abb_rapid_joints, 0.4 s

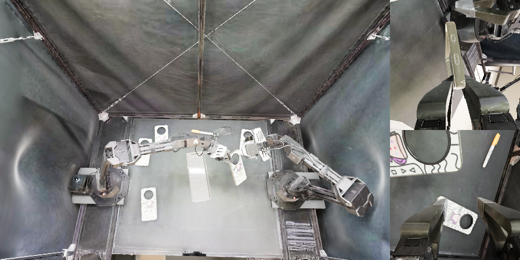R joints -48 -34 45 21 49 -83, 176 -236 199, 20 53 -83, 86 32 41, 40. L joints 18 25 -12 -48 37 -17, 100 -147 212, -22 -78 -58, -32 -51 80, 9. Camera -228 10 1255, 42 1 -91, 2 -100 0
T_ROB_R: MoveAbsJ [-48.2,-33.8,45.3,20.6,49.1,-83.4], vmax, fine, tool0;
T_ROB_R: g_MoveTo 40.4;
T_ROB_L: MoveAbsJ [18.0,25.3,-11.7,-48.2,36.6,-17.1], vmax, fine, tool0;
T_ROB_L: g_MoveTo 8.5;

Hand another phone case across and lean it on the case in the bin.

T_ROB_R: MoveAbsJ [-54.6,-21.6,40.3,15.2,50.7,-77.4], vmax, fine, tool0;
T_ROB_R: g_MoveTo 41.2;
T_ROB_L: MoveAbsJ [24.0,16.8,-0.5,-51.5,40.8,4.0], vmax, fine, tool0;
T_ROB_L: g_MoveTo 0.0;
